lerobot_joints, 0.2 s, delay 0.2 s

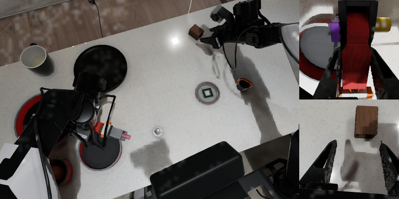R joints -9 117 -81 -7 25 -20, 533 -344 60, 65 29 -71, 39 -92 -2, 56. L joints -33 120 -113 67 24 -81, 379 170 97, 13 16 -98, 76 -65 -1, 34. Camera 186 51 718, 29 -13 -95, -41 -91 0
{"right_j1.pos": -8.6, "right_j2.pos": 117.2, "right_j3.pos": -80.6, "right_j4.pos": -6.6, "right_j5.pos": 24.7, "right_j6.pos": -19.8, "right_grip.pos": 55, "left_j1.pos": -32.6, "left_j2.pos": 119.6, "left_j3.pos": -113.0, "left_j4.pos": 66.8, "left_j5.pos": 23.6, "left_j6.pos": -80.7, "left_grip.pos": 33}

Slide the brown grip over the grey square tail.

{"right_j1.pos": -8.7, "right_j2.pos": 119.7, "right_j3.pos": -84.0, "right_j4.pos": -6.0, "right_j5.pos": 23.6, "right_j6.pos": -20.2, "right_grip.pos": 55, "left_j1.pos": -32.6, "left_j2.pos": 119.6, "left_j3.pos": -113.0, "left_j4.pos": 66.8, "left_j5.pos": 23.6, "left_j6.pos": -80.7, "left_grip.pos": 0}
